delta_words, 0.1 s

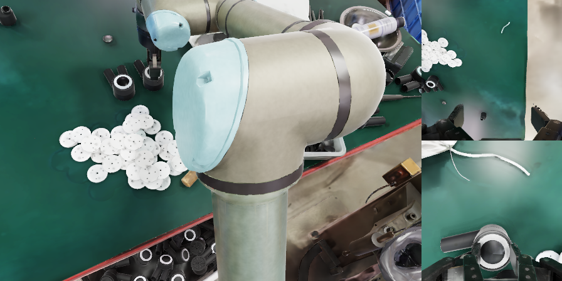R -59 721 626, -1 100 1, 14 1 -99, 41. L -385 334 187, -14 86 49, -95 1 -30, 87. Camera 781, 12 86 50, 99 -14 0

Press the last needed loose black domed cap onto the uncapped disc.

R left 5 up 31 near 2 tipaway 0 open 4 L open 1
